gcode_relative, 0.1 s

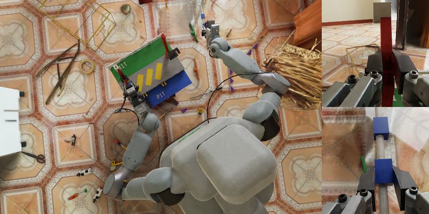R 559 -473 199, 64 -31 -71, -42 -91 2, 20. L 529 132 440, 100 -6 2, -6 -100 -1, 12. Camera 223 91 1533, 4 -3 -100, -56 -83 0

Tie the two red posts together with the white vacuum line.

T1 G91 G1 X8.9 Y3.5 Z20.0 A0.0 B0.0 C2.0 S0.0
T2 G91 G1 X0.0 Y0.0 Z0.0 A0.0 B0.0 C0.0 S10.0
